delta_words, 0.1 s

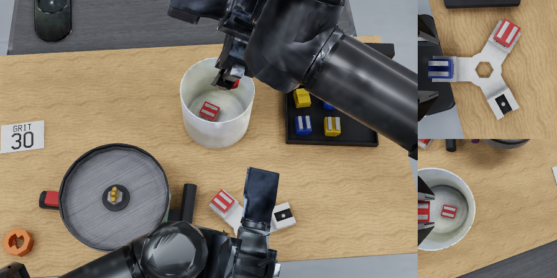R 24 708 415, -30 95 6, 20 0 98, 28. L 57 817 124, 3 99 16, 98 0 -19, 57. Camera 895, 0 92 39, 100 0 0

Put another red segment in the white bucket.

R left 3 down 28 near 1 tipaway 0 close 28 L down 15 away 5 tipaway 0 open 1
